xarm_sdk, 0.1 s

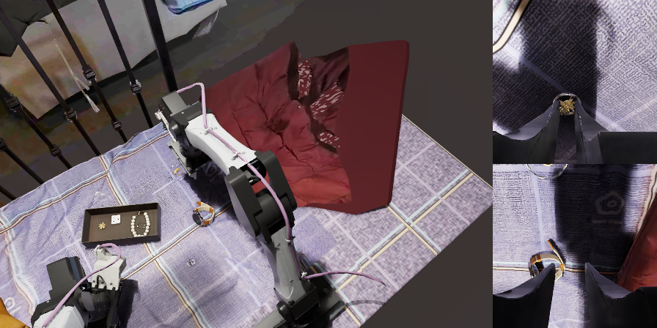R 430 -220 113, 25 0 -97, -1 -100 0, 30. L 256 144 39, 16 -22 -96, -71 -71 5, 15. Camera -37 -30 958, 41 -31 -86, -60 -80 0
right.set_servo_cartesian([429.7, -219.7, 113.1, -179.9, -14.6, -0.4])
right.set_gripper_position(295)
left.set_servo_cartesian([256.2, 143.7, 38.6, 177.1, -15.6, -44.2])
left.set_gripper_position(143)

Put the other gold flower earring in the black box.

right.set_servo_cartesian([428.2, -219.7, 113.4, -180.0, -14.5, -0.4])
right.set_gripper_position(290)
left.set_servo_cartesian([256.2, 143.8, 38.9, 177.1, -15.7, -44.3])
left.set_gripper_position(77)
